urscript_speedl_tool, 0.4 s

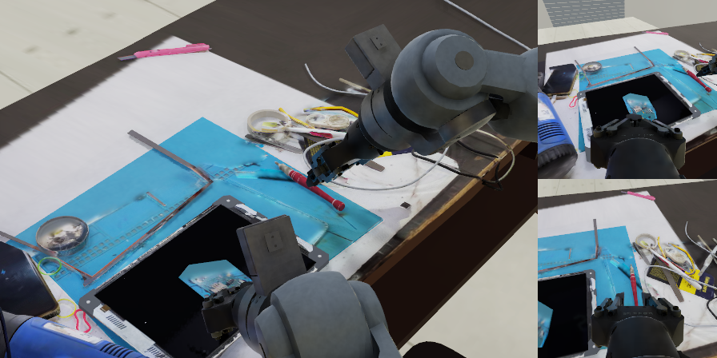R 67 712 848, -35 82 46, 80 0 60, 33. L -54 717 648, -32 64 70, 91 0 42, 0. Camera 757, 0 65 76, 100 0 0

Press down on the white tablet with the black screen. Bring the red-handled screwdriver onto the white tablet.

speedl(in_tool([0.023, 0.011, 0.060, 0.07, 0.00, -0.10]), a=5) # right
rq_move(174) # right
speedl(in_tool([-0.028, -0.004, 0.010, -0.01, 0.00, -0.01]), a=5) # left
rq_move(255) # left
